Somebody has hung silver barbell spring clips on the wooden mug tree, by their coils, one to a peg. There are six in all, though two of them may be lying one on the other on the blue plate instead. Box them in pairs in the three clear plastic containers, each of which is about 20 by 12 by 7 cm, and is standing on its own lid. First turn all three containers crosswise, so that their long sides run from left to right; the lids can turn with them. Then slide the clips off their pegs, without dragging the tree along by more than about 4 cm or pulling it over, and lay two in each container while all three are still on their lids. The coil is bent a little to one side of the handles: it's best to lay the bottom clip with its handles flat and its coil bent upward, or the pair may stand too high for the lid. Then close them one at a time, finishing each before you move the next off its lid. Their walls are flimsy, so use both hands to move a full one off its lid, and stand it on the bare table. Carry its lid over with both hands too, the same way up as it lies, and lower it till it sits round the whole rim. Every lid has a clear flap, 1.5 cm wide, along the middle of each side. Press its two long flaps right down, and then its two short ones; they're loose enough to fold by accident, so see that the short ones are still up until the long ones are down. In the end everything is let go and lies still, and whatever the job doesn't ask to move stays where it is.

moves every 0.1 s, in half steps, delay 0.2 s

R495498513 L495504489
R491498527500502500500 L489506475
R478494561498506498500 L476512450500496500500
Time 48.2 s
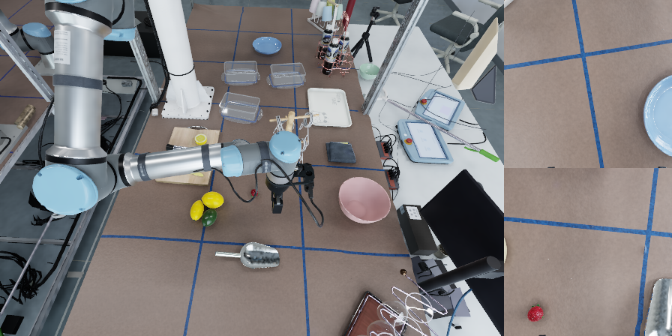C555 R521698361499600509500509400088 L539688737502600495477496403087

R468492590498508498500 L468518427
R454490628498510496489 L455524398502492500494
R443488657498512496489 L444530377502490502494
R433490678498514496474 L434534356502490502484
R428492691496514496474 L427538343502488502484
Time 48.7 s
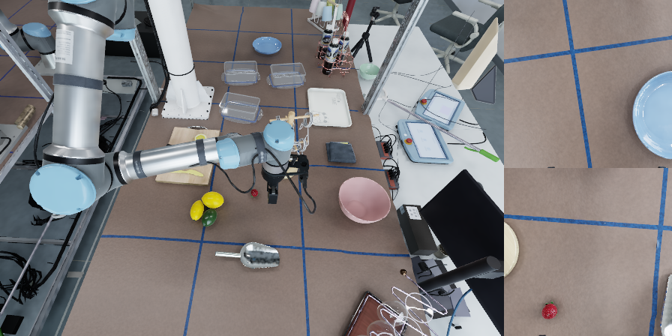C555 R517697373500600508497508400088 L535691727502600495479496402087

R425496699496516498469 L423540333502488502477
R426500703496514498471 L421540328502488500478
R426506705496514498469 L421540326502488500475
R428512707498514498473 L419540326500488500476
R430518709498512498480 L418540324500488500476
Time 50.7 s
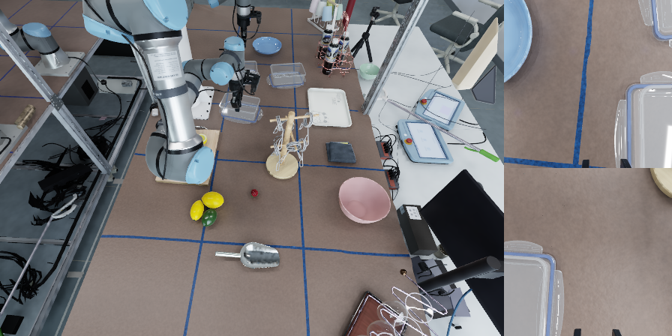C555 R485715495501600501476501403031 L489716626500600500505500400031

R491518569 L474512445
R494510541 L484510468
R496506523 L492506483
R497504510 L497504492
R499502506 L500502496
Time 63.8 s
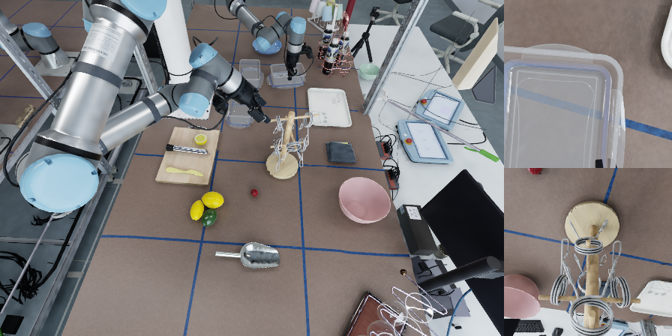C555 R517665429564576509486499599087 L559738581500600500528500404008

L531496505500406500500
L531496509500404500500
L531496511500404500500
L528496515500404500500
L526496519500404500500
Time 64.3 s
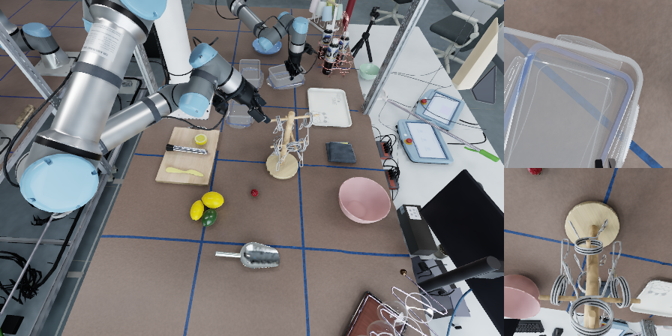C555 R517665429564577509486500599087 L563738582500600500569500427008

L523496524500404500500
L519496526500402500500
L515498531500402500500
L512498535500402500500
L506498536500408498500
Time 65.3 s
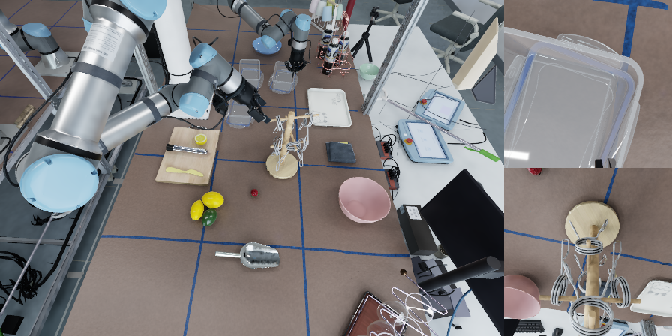C555 R517665429564577509486500599087 L566738590500600501599500514008

L503496506498488500523
L502496502498494500522
L502496502500498500508
L502496500
L502496500
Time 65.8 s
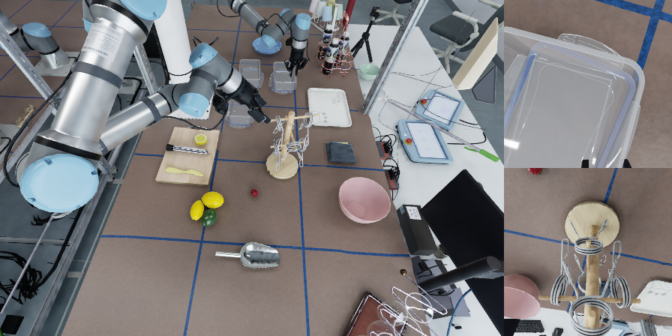C555 R517665429564577509486500599087 L566738591499600500597501523031

L502496500
hold
hold
hold
hold
hold
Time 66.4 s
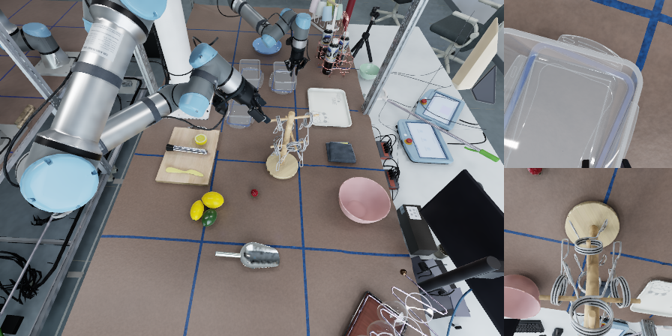C555 R517665429564577509486500599087 L566737591499600500597500523031

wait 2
R510512501 L500486500
R522522502498502498500 L500470500
R543540505 L498442502
R559556508498504496500 L496418504500502500500
R565566509 L491420513500508500500
R569570509 L484432524500516500500
R561564507 L469446546500534500500
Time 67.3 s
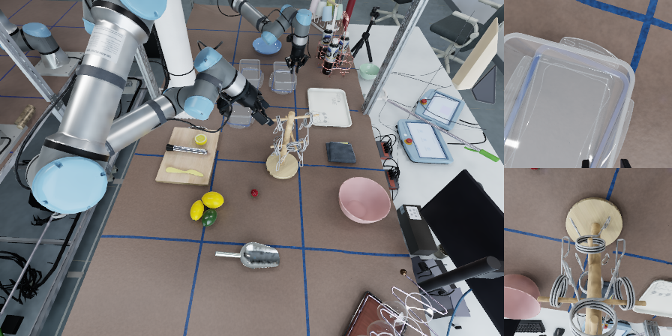C555 R522670429565576508488501599087 L566730591500600500597500522031

R553556506 L457456565500550500500
R539540504500500498460 L436456596500576500500
R525524503500500498460 L421454619500594500500
R514514502500500498460 L406452637500610500500
R508506501 L398448650500620500500
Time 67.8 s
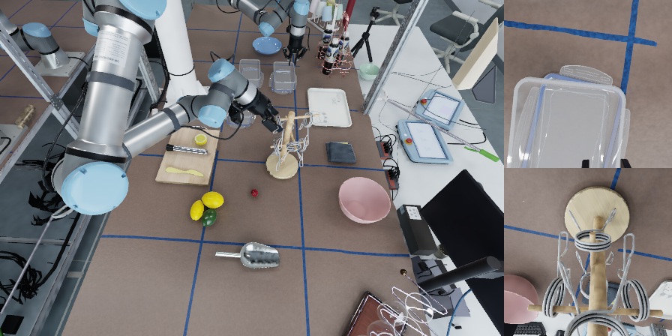C555 R530679430565576507488501599087 L560722600500600500600500497031

R502504502500500500469 L394446654500626500500
R500502502500500500483 L391446659500630502500
R500502502500500500485 L389444659500630502500
R500502500500500502485 L389444659500630502500
R498502500500500502485 L389444659500630500500
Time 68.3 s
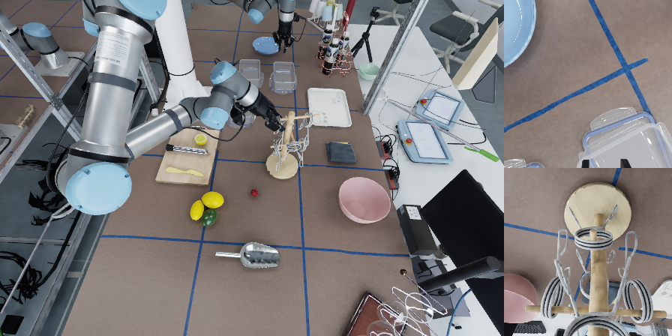C555 R531679430566575507488501599060 L545714622500600500578500438031

L391444659500630500500
L399448646500620500500
L408452633500610500500
L425462605500586500500
L442470581500568500500
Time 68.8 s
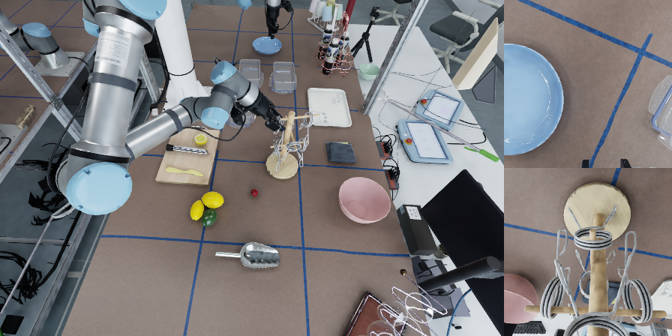C555 R531679431566575507488501599060 L529706646500600500523500403031

L461482552500544500500
L477488531500526500500
L486494516500514500500
L493498507500506500500
L496500502
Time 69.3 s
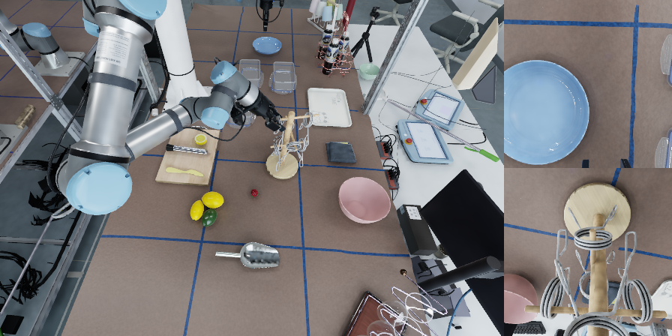C555 R531679431566575507488501599060 L523702655500600500495500400031

L498500502
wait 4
R492490499
R488480497
R465478496
R447478494
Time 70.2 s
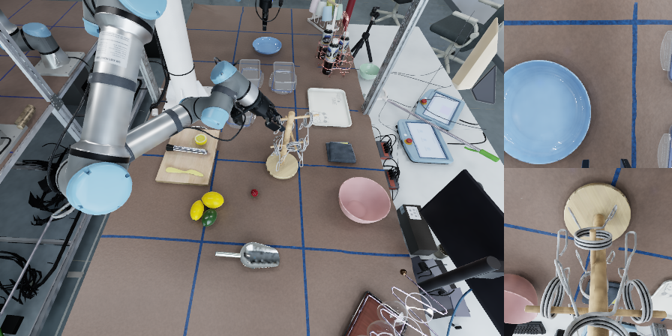C555 R531679431565575507488501599060 L522702656500600500494500400031

R424482490
R410488490
R404492490
R405494492
R426498508504506504490
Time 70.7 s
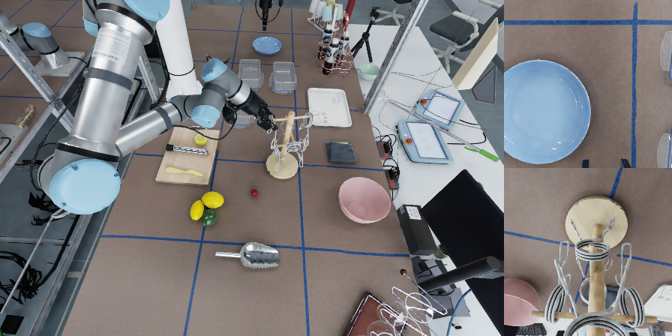C555 R521677429565576507488501599060 L522702656500600500494500400031

R448502520509510507490
R474512553520520516490
R491522579527528523490
R508530624538542532490
R521536657545550539490
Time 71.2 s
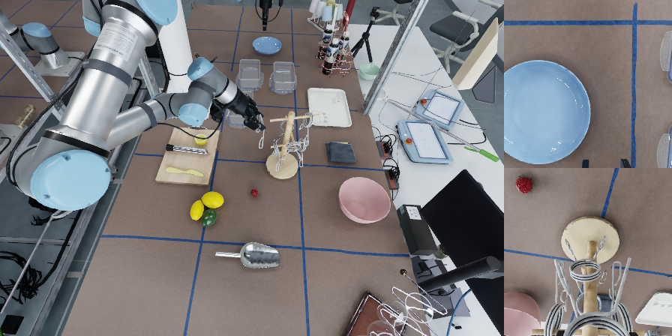C555 R512679432562578507494496600060 L522702656500600500494500400031

R532538682549558543490
R540540697549562545490
R544538704547564543490
R549536710545562543490
R551536712541562542490
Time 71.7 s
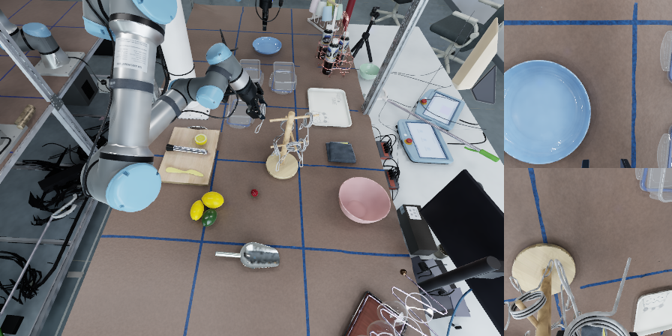C555 R516685458547587512524474594060 L522702656500600500494500400031

R554536713539560540490
R556536713534558538490
R556536713532558539490
R558538713530556537490
R557538711530554537490
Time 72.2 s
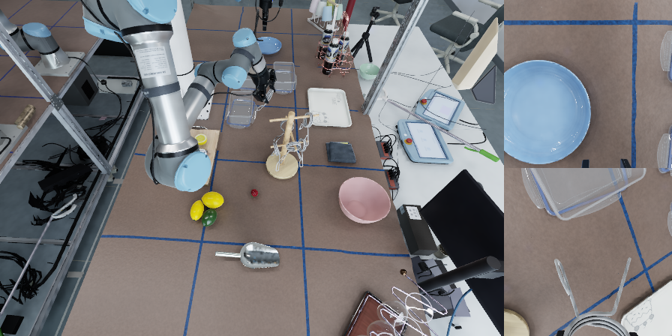C555 R524692489533593518557466574060 L522702656500600500494500400031

R557540711528554535490
R555542711526552535490
R556544713524550534490
R554546713522550534490
R553548711522548534490
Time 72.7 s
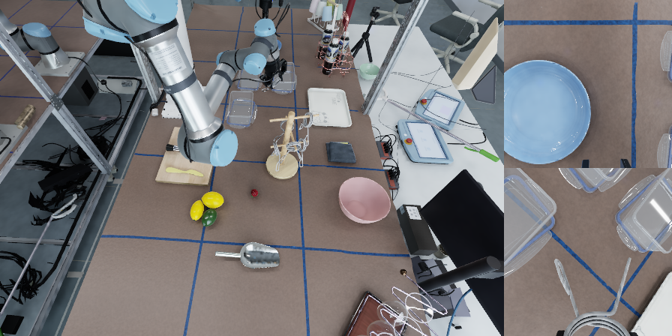C555 R533699521521595524581470549060 L522702656500600500494500400031

R553548711520548534490
R553550711520548534490
R553550711518546532490
R551550710518544532490
R551552708516544532490
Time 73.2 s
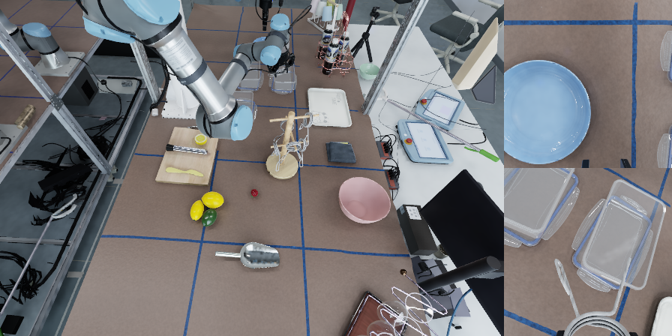C555 R541707553511595530595481524060 L522702656500600500494500400031

R545548690513540529490
R541544673511536527490
R531534635508528521490
R524524606508520517490
R516514569505514511490
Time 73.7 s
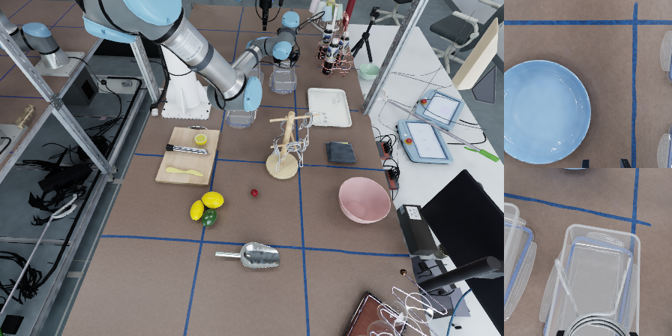C555 R549715582504594535600495502060 L522702656500600500494500400031

R509506541505508506490
R505502524
R501498512
R501498506
R500498504
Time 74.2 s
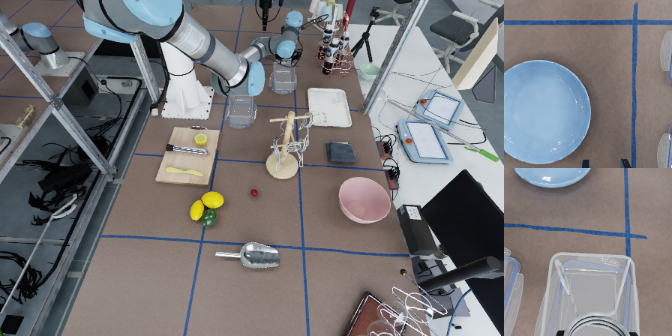C555 R551717590501593537600500497060 L522702656500600500494500400031

hold
hold
hold
hold
hold
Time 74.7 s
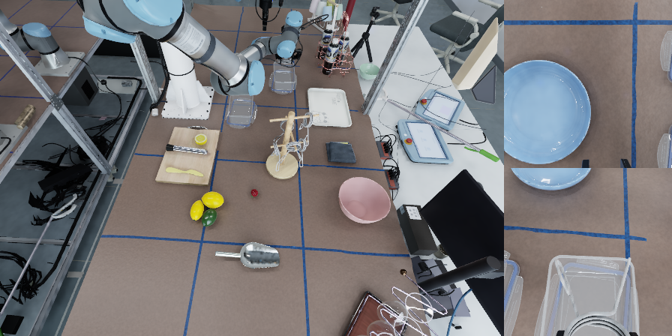C555 R551717590502593538600500496060 L522702656500600500494500400031

R498514498
R498528498500502500490
R498554498
R498576496
R498590498
R498596498
R500598498
R500598496
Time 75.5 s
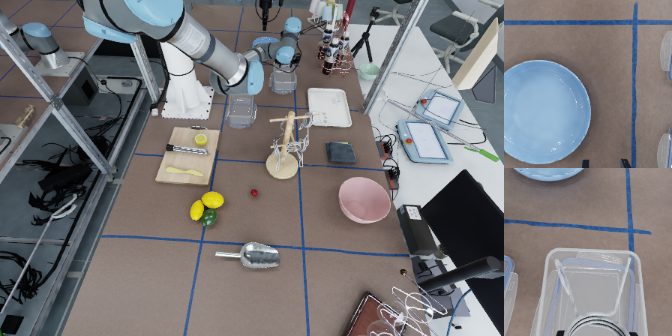C555 R550726590502593538600500496060 L522702656500600500494500400031

R499584492
R499572488
R499550488498500500514
R499532490498500500509
R499518494498500500509
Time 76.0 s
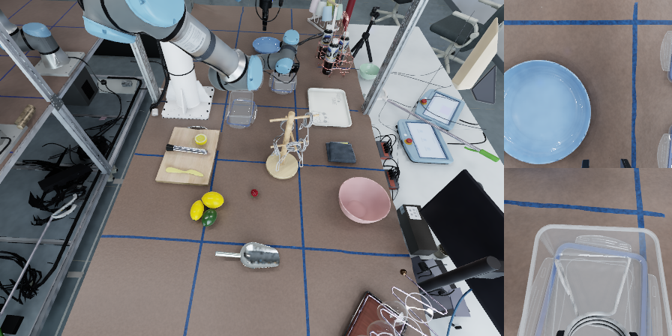C555 R550739589502593538600500496060 L522702656500600500494500400031

R500510496500500500509
R500506498500500500505
hold
hold
hold
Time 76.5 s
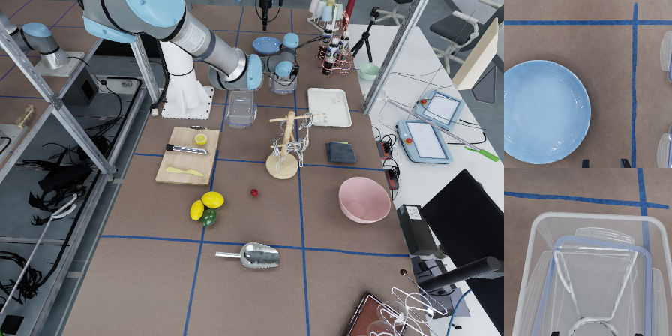C555 R550741588502593537600500496068 L522702656500600500494500400031

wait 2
R499484494
R499470490
R500438478
R500414462
R506400447498502502500
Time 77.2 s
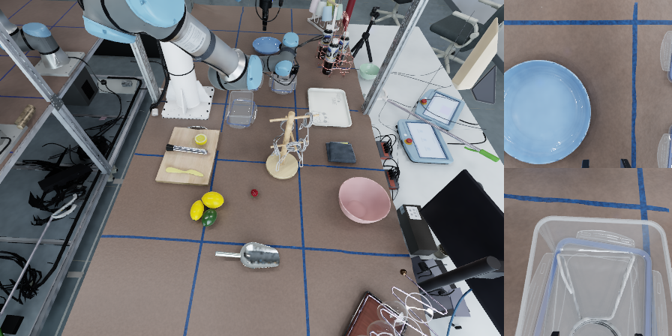C555 R550739589502593538600500496068 L522702656500600500494500400031

R505396435496504504500
R511408412493508509500
R515418394491512511500
R521422363488518517500
R527422338484524520500
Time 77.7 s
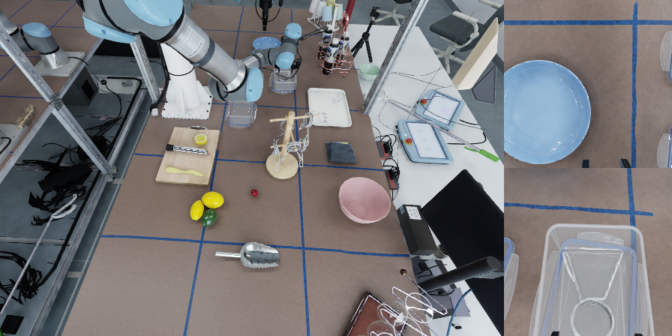C555 R550724580500593536600502494068 L522702656500600500494500400031

R530418318481530524500
R533414303479532526500
R534412297477536529508
R534410293475536531508
R536410293475540531511
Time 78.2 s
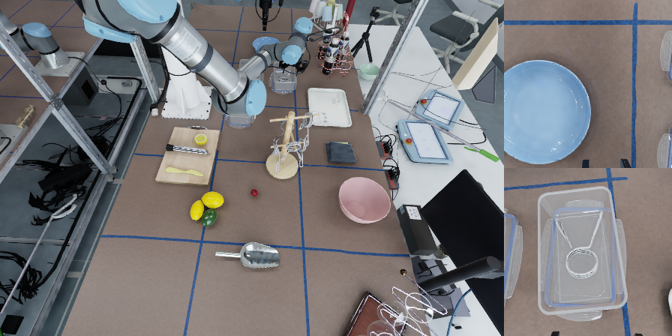C555 R555712555494596528597512480068 L522702656500600500494500400031

R536410293473540533511
R536410293473544533509
R536410293471544533508
R533410291469548534509
R533410291467548534508
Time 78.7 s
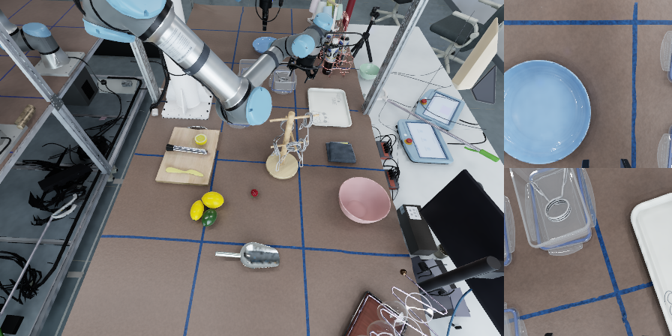C555 R560699525482597517588524458079 L522702656500600500494500400031

R531410291465550534505
R530410292466552536500
R528410292464554536500
R526410292462556536500
R521412290458558537500
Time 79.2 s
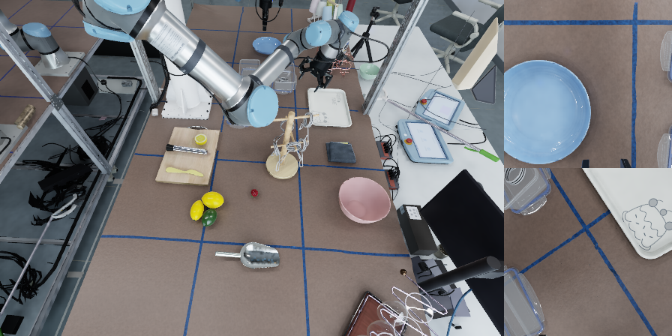C555 R565686494467594506569528433087 L522702656500600500494500400031

R517414291456560537500
R511416290452560537500
R505420290450560538500
R499428307452556535500
R495436324453552531500
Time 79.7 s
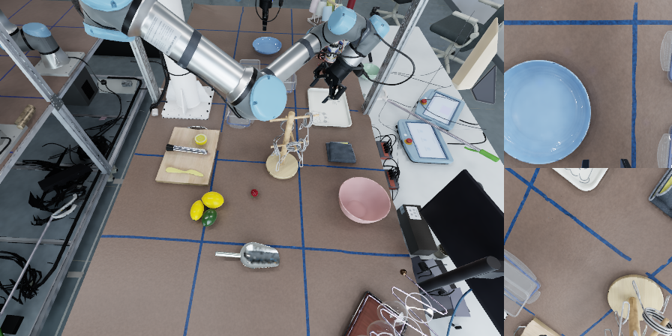C555 R568674462450587497540520410087 L522702656500600500494500400031

R493450360461542526500
R494462390470532519500
R496474428479520512500
R497482456489512507500
R499490476494506505500
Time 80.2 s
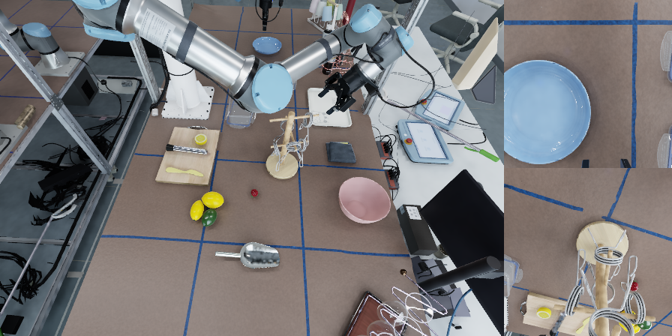C555 R567667440437578493517504401087 L522702656500600500494500400031

R498492486
R499496492
R499496494
R502496496
hold
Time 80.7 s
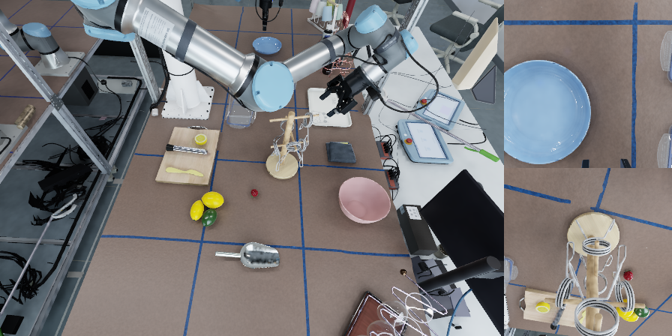C555 R567666437435576492514502401087 L522702656500600500494500400031

hold
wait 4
R488512499498502500500
R475522497496504500500
R455542491496506500500
R436560487494508503500
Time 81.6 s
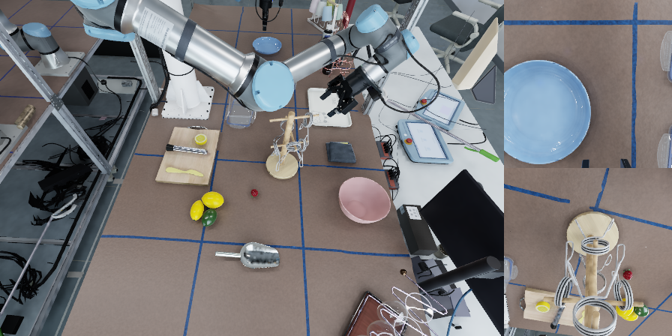C555 R567665437436576492514502401087 L522702656500600500494500400031

R430570488496508502500
R428574490496506502500
R435568491
R443562494
R457544497498502502460
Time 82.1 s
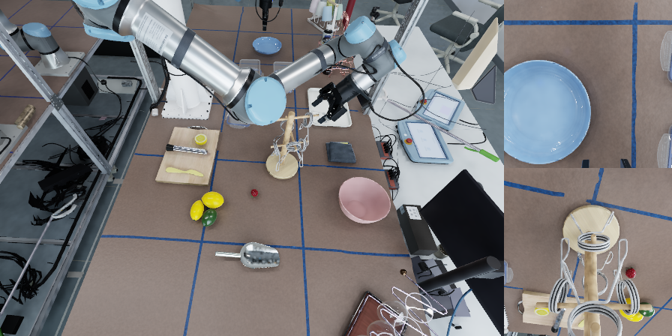C555 R558674435435576493510500401087 L522702656500600500494500400031

R472530497500500502460
R484518498500500502460
R490512499
R494508501500500500469
R494506501500500500483
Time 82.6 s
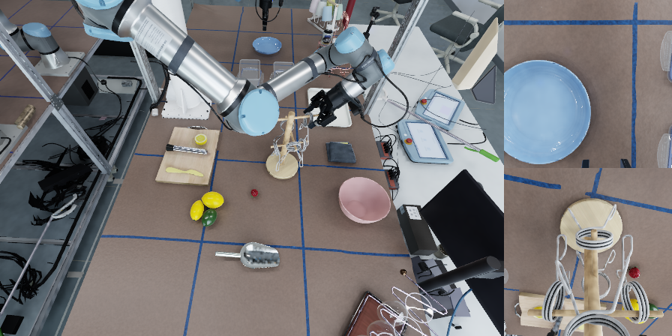C555 R554679434435575493510499400068 L522702656500600500494500400031

R496506500500500500484
R496506500500500500484
R496506500
R498506500
R498504500
